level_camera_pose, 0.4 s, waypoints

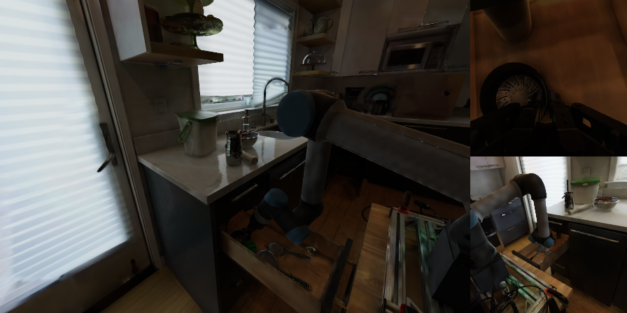R 50 630 634, -34 89 31, 79 9 61, 7. Camera 351, -1 36 93, 100 2 0
R513657408466589531579509561007

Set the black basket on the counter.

R513655408466589531579509561000
